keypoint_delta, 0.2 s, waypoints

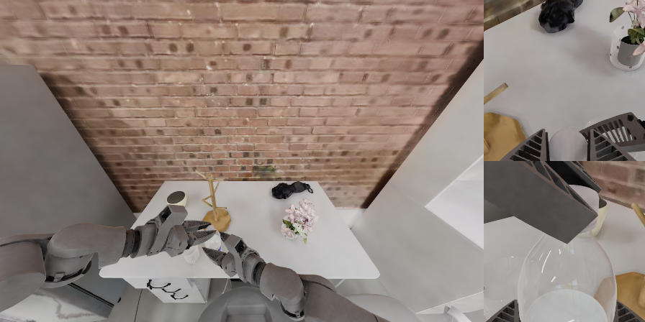R -122 590 291, -72 42 56, 61 0 79, 70. L -122 494 290, 58 64 50, 66 0 -76, 30. Base. Camera 721, 0 54 84, 100 0 0

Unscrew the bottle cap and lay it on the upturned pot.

R493501490533500548489500479 L507501491468499540504500491 B500500500
